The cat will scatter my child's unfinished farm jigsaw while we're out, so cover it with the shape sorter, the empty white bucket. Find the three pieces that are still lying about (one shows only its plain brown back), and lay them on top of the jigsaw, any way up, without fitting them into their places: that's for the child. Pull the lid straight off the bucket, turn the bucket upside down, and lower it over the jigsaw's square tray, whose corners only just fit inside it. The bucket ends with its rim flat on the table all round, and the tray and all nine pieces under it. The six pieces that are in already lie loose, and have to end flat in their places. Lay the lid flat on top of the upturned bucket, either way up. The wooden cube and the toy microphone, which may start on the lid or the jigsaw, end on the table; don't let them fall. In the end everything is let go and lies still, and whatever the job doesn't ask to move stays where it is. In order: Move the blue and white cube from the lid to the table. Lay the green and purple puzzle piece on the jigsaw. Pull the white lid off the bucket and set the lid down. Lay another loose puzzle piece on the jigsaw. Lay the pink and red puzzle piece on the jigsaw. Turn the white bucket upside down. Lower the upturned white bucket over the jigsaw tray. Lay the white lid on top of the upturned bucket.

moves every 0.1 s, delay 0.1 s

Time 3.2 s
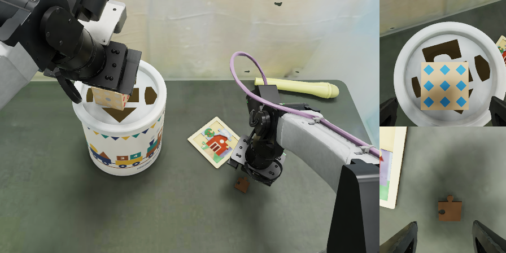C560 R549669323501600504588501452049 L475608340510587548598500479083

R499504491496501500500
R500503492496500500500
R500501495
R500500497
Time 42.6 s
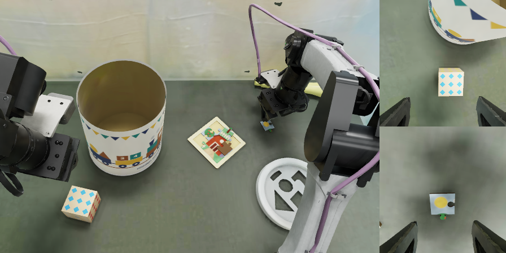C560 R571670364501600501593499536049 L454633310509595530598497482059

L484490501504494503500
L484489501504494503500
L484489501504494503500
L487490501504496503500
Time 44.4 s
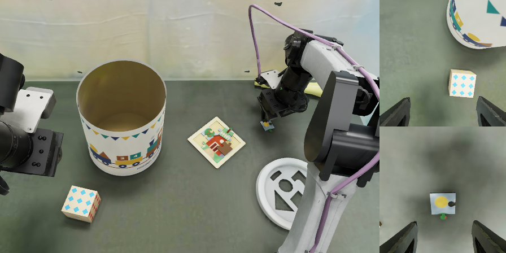C560 R570671363501600500593499536049 L448630311503594534599501489059

R500520501
R500515502
R500511504
R500508505
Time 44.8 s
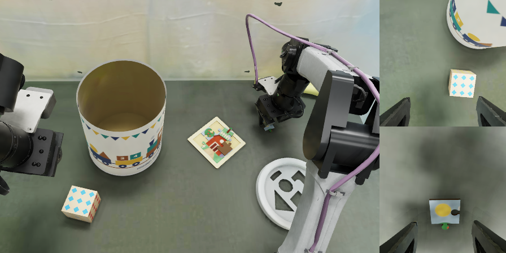C560 R570676362500600499593500536049 L448630311503594534599501489059

R500509504
R500510502
R500510502
R500509502
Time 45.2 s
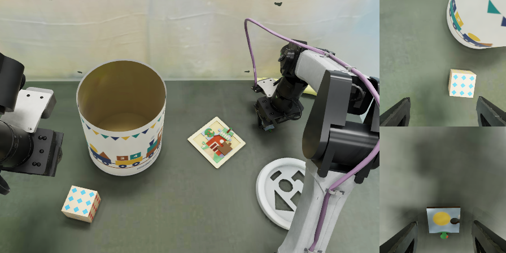C560 R570679363500600500593500536049 L448630311503594534599500490059

R500508503
R500506502
R500505502
R499505501500500500495
R499505501500500500495
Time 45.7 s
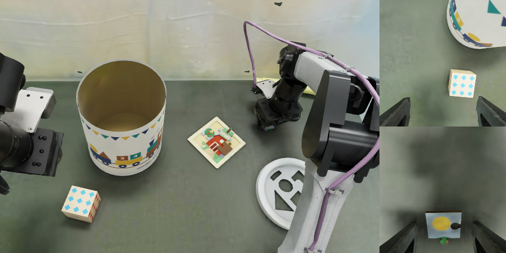C560 R570680363500600500593500536048 L448630311503594534599500490059

R500505501500500499492
R500505501500500499492
R500505500500500499492
R500505500499500499492
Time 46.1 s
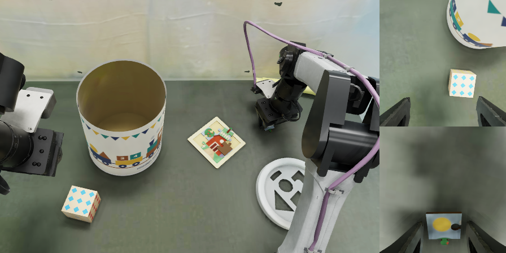C560 R570680363500600500593500536037 L448630311503594534599500490059

R500505500499500500492
R500505500499500500492
R500505499499500500492
R501505499499500499492
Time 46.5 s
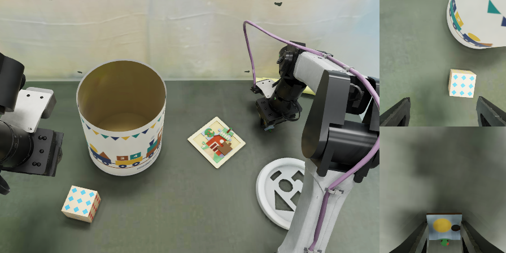C560 R570680363500600500593500536028 L448630311503594534599500490059

R501505499499500499495
R501505499499500500495
R500505499499500500506
R500505499
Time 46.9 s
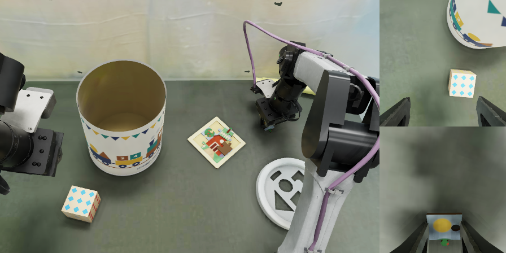C560 R570680363500600500593500536028 L448630311503594534599500490060

R500504499
R500505499
R500505499
R500504499
R500504499
R500504499
R500505499
R500505499
R500505499
R500504499
R500504499
R499493499
R498481499
R485472497499495500500
R471463495500491500500
R460461493501489500500
R456458493502488500500
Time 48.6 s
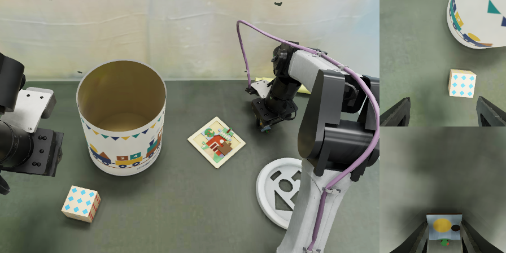C560 R565679362501600497591501541028 L448630311503594534599500490060

R458455494504489500500
R474459495504493500500
R474464493504494500500
R470467491504494500500
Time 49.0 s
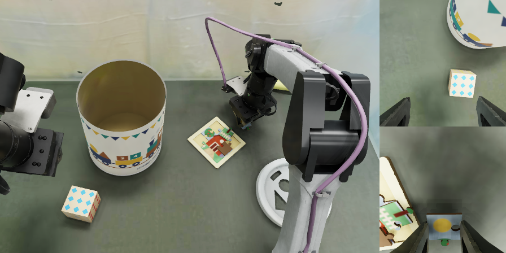C560 R551675360501600496585501552028 L448630311503594534599500490060

R463467489504492501500
R470467492504494501500
R469469492504493501500
R468471491504493501500
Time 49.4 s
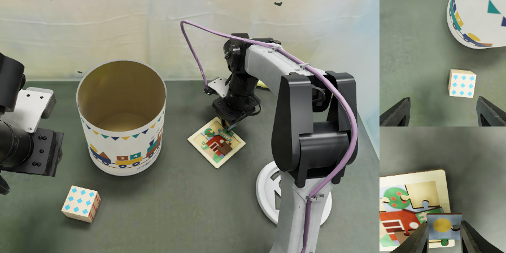C560 R540673358502600496580501560028 L448630311503594534599500490060

R466472490504492501500
R470479491505493502500
R478486494505495502500
R488488498505497502500
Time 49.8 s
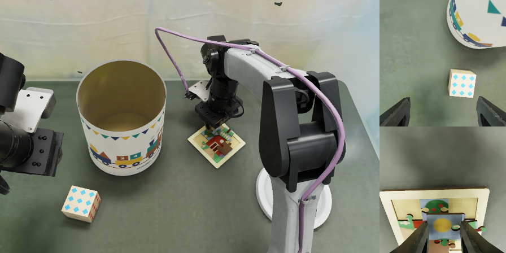C560 R530674354503600495574501567028 L448630311503594534599500490060

R494489504506499502500
R496490506506500502500
R498491505505501502500
R498489505505501502500
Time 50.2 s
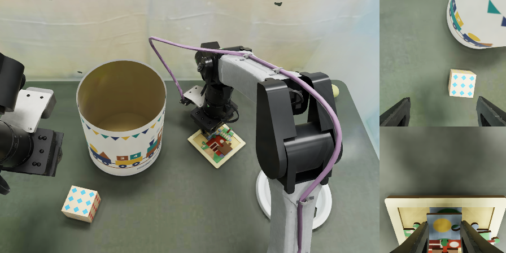C560 R529677353502600497573501569028 L448630311503594534599500490060

R498490505504501502500
R499491504504501502500
R499493504503501502500
R499495503
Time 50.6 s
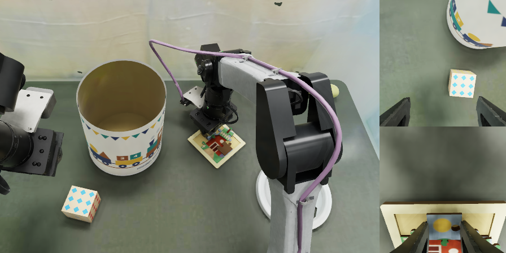C560 R528678354502600498573500569028 L448630311503594534599500490060

R499493503
R499493503
R499493502
R500493501
R499493501
R500493501
R499493501
R499493501
R498493501
R499493501
R498494502
R498494502
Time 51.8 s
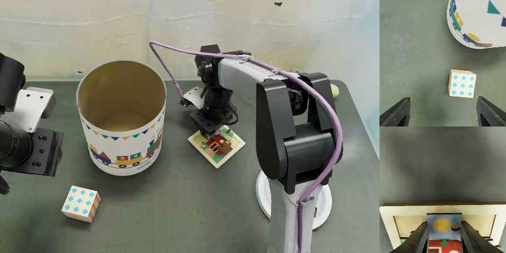C560 R528678354502600499573500568028 L448630311503594534599500490060

R498494502
R499494502
R500494501
R500496501
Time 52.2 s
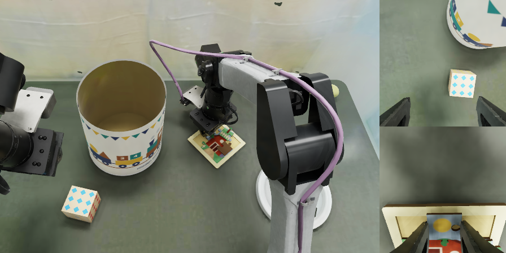C560 R528678354500600500573500568028 L448630311503594534599500490060

R500498500
hold
hold
hold
R501500500500499499514 L498502502497495495530
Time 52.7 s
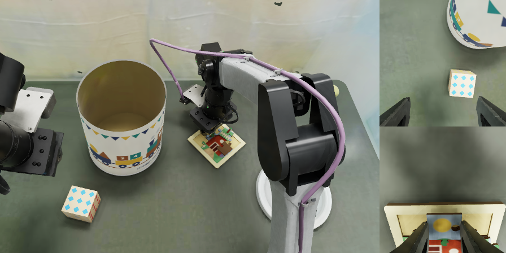C560 R528677355500600500573500568028 L448630311503594534599500490060

R501500500500499499513 L496504504494490491530
R501500500500499499508 L495506506490486486517
R501500501 L497503507490484484500
R500487500499502500500 L499500506490484482500
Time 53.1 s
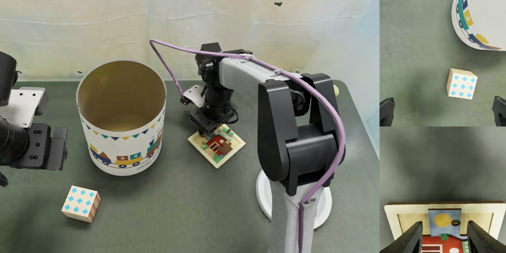C560 R528677354500600500573500568040 L445633313506596527600493501089

R500475500498504501500 L501500504490484482500
R498471500495510503540 L501500503489483481500
R495473497492516505540 L502500503488483481500
R494482492488520507531 L501500503488482481500
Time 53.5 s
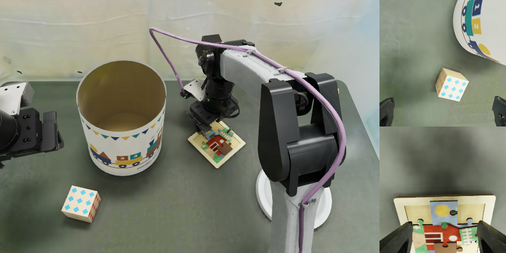C560 R527671356499600499576501565069 L443635316517597519596479520089

R495490488485523507511 L502500503488482481500
R494497486482524507506 L502500502488482481500
R493503486481525507500 L503500503488483481500
R492506486480525507500 L504499504488483480500
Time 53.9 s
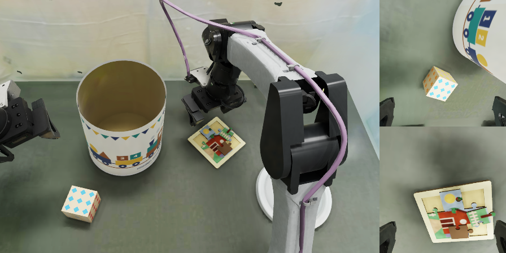C560 R526663356491599493587512548089 L441637319530595513586468540089

R491506486479525507500 L504499504487482480500
R490503488480525507500 L505498505487482480500
R488502489480525508500 L506498505487482480500
R488502489479525508500 L507498506487482479500
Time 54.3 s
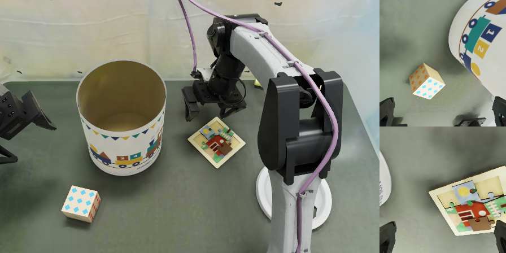C560 R523661354481597482594523525089 L440640322543590508571461558089

R488502490479525508500 L508497506487481479500
R488502491479525508500 L509497507486481479500
R487501491479525508500 L509496508486482479500
R487501493479525508500 L509495509486482479500
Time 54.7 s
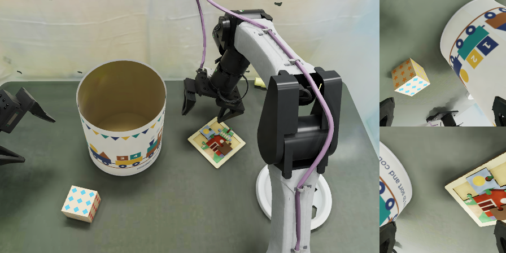C560 R521659353468592475595533500089 L440642325556583507553458574089

R486501494479524508500 L509495509486481479500
R487501495479524508500 L510495509485481478500
R487501496479524508500 L510495511485480478500
R487500497479524508500 L509496512485480477500
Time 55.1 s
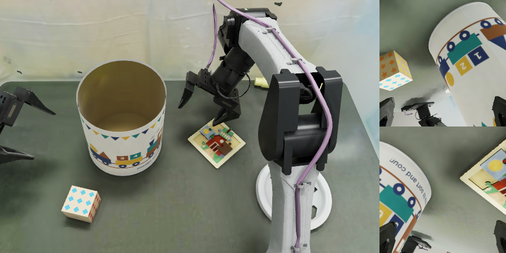C560 R518656353456585471589538474089 L441644329567574508532461586089

R487500499479524508500 L509496513485480478500
R486500500479523508500 L508495514485480478500
R486500501479523508500 L507496515486481478500
R486499501478524508500 L506496515486481477500
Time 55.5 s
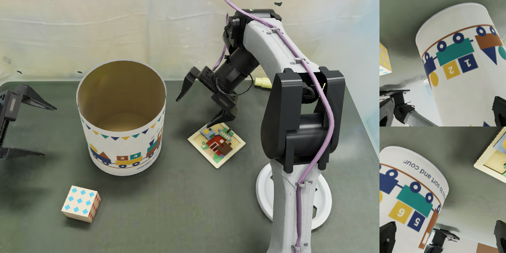C560 R515654353444577470578538450089 L442645333577563512510469595089

R486499502478525509500 L505496514485480477500
R487499503478525509500 L504497513485480477500
R487499504478524509500 L504499512484481476500
R488496506480523509500 L504505510484483477500
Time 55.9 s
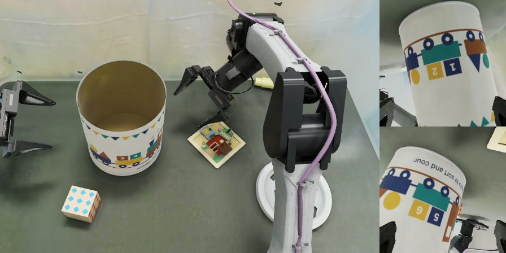C560 R512652354432568472562532428089 L442646337584551520489480597089

R489495507482522509500 L504509508486485479500
R492496505486517507500 L504507505489488483500
R492492507486517508500 L503501503492492488500
R492487509486519508500 L502496502495495491500
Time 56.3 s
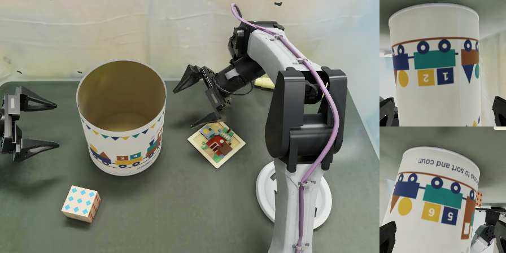C560 R510652355424559475545522414089 L443650340587542525475493597089

R492487509484520509500 L502495501496496492500
R493488510482521510500 L502495499496497493500
R494494510484518509500 L502496499495497493500
R496499509486515509500 L503496498495498493500
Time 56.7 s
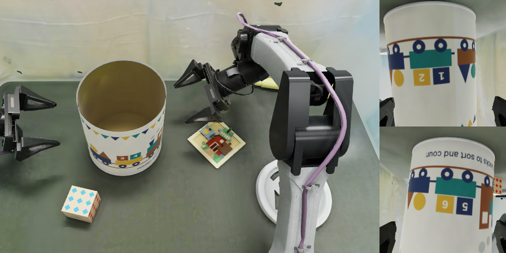C560 R508650357416552482528511405089 L443650341587540527473494596089

R496503508488513508500 L503497498495498494500
R497501506492509507500 L502496498496499496500
R497498504495506505500 L501496498498499497500
R498495504498504504500 L501497498
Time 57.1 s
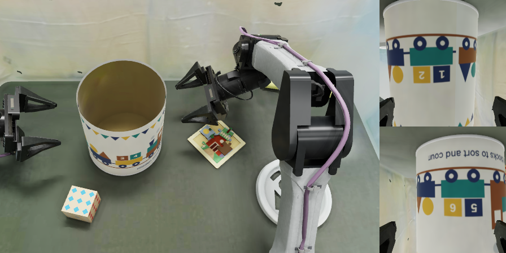C560 R508652358412546486517501401089 L443650340589537527471498596089

R499495502498502504500
R499496500499502504500
R499496500499501503500
R499497500499501503500
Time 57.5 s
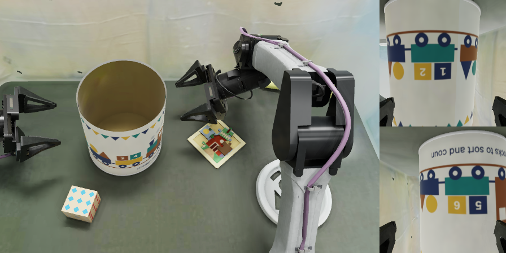C560 R508651359411545487515501401089 L443649340589536527471500596089

R500498500
R500498500
hold
hold
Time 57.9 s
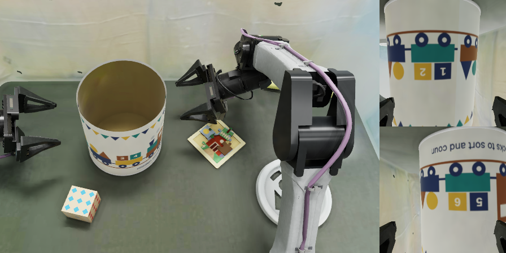C560 R507651359410542488514501401089 L443649340589536527471500596089

hold
hold
R500502495501494498500 L504506498500505503500
R501502490502488497500 L508512495500511505500
R498506490502483496500 L518518500500512504500
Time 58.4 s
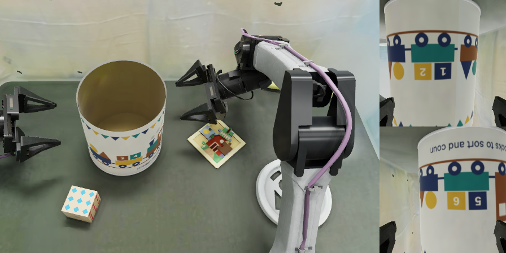C560 R507649359410542487515502401089 L443650340589536527472499596089

R496518489500480495500 L528524505499512502500
R488532484496481495500 L531524506499510501500
R481536479493484496500 L526523508501507501500
R479533479493487497500 L518520508501503500500
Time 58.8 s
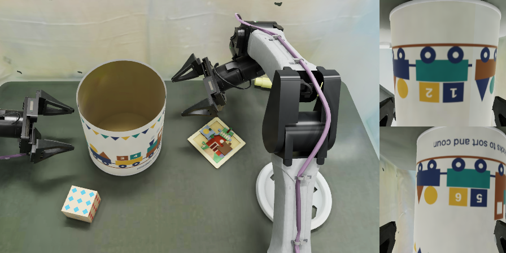C560 R505650360413543477529506404089 L451655340592537516483500599089

R487524486495491497500 L510515506
R491522492497494497500 L506510505
R493522493497495498500 L503506504
R492524493497495498500 L503505503
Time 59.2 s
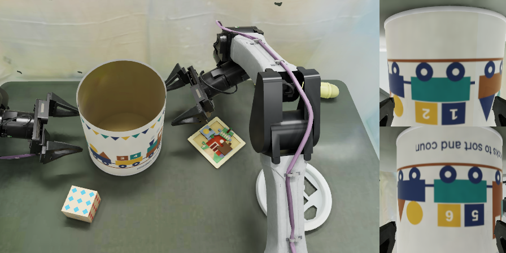C560 R500653356415543469536503407089 L454658341592537515484499599089

R492526493497495498500 L504505502
R491526494497496498500 L504504502
R492524495498496498500 L503504501
R492521495498497498500 L505502501
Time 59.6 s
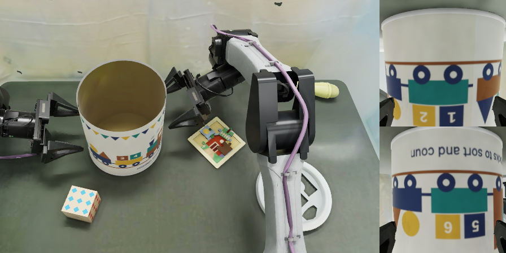C560 R498656355416542467538503407089 L455659342592537515484499599089

R492520493497497498500 L507501501
R492520493496498498500 L507500501
R494518493496498498500 L504499502
R497517495496499498500 L500497503
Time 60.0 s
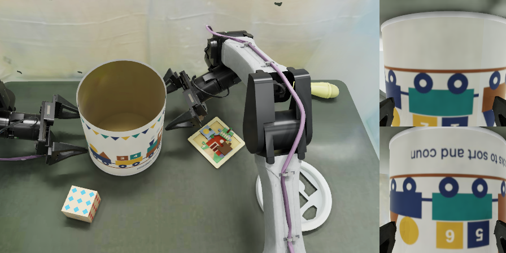C560 R496657354416543466539504408089 L457660341592536514485501599089

R498515496496499498500 L499496502
R498514496496499498500 L499496502
R498513496496499498500 L499496501
R499513496496499498500 L499496501
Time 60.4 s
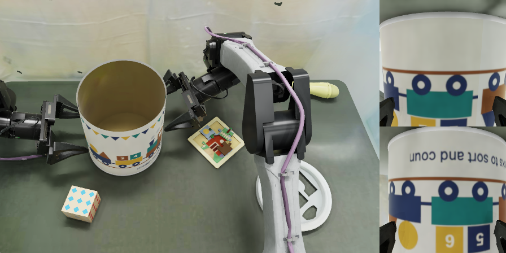C560 R496658354416543466539504408089 L457661342592536514484501599089

R499512496497499498500 L499496501
R500508498 L499496501
R501503499 L499496501
L499496501
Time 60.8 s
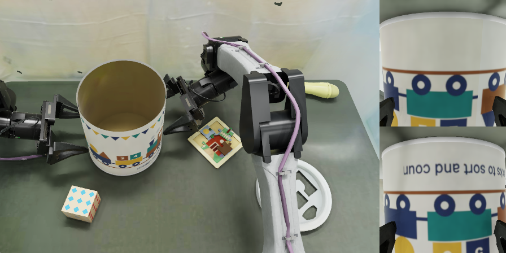C560 R495661353417542464540501408089 L457661342592536514484501599089

L499496501
L499496501
L499497501
hold
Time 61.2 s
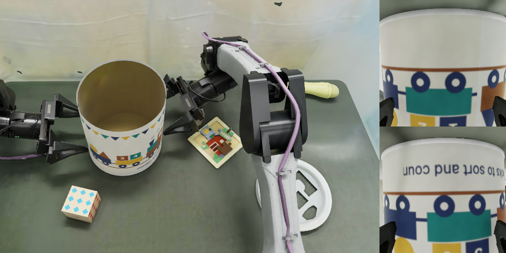C560 R495661353417543464540501408089 L457660342592537515484500599089

hold
hold
hold
R487494494498499504500 L510495502501501497500
R474488488497498507500 L520489503502502494500
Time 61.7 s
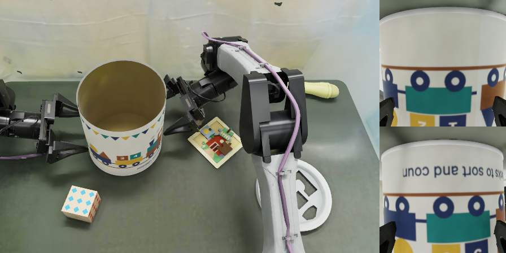C560 R495661353417543464540500409089 L457660342592536515484500599089

R468485485496498509500 L524487504503502493500
R471474487496499510500 L521479503503502493500
R472462487497499511500 L520468504504501491500
R472455488499499513500 L520462504506501490500
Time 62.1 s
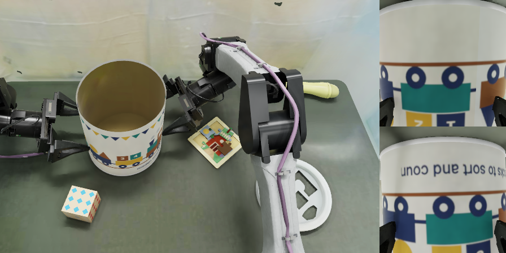C560 R494661353417543464540500408090 L458658342592536515484499599089

R473449488502499516500 L520456504510501489500
R473442489508498522500 L521454505516502488500
R474436490513497527500 L521454505522502486500
R474430490518496531500 L520456506527503486500
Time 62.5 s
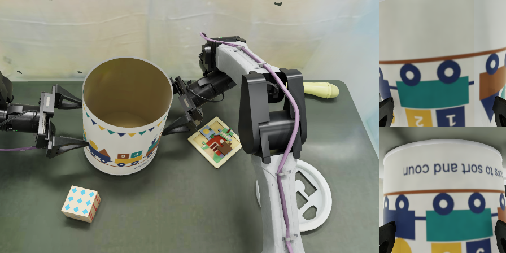C560 R494660353417542464541502409090 L458652342592536517486490599090

R474433490515497529500 L519464507523503486500
R475429489517498530500 L518465508526503487500
R475433488513498526500 L516471509521503488500
R474431487517497528500 L517468508526503488500
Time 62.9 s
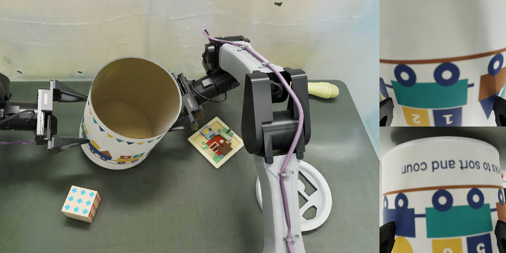C560 R494657354413537467542518411090 L460646342593531519488476596090

R472430487521495530500 L517464510531504489500
R472434486518496528500 L517467509527504489500
R471433483520495528500 L518465509529505489500
R471433481522494528500 L519464509532506489500
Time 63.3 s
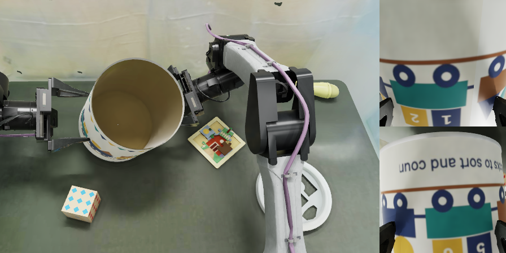C560 R494652355410532470540535415090 L461643341594528521491461592090

R470437481519494525500 L519466508528505488500
R471438480522494526500 L519464508531506489500
R471438479525493526500 L520464507533507490500
R472438478529493526500 L521462506537508490500
